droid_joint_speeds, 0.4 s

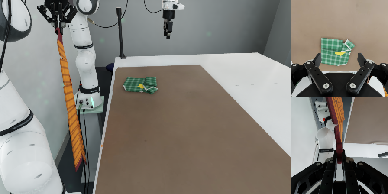R joints 28 -10 51 -76 -4 39 -20, 44 -94 480, 4 -55 -84, 100 8 -1, 12. L joints -1 -5 -2 -95 -1 89 0, 526 411 342, -4 -1 -100, 1 -100 1, 88. Camera 297 -800 595, 7 87 -49, 100 -8 0

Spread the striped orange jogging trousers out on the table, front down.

[0.00, 0.00, 0.00, 0.00, 0.00, 0.00, -0.01, 1.00, 0.00, 0.00, 0.00, 0.00, 0.00, 0.00, 0.00, 0.00]
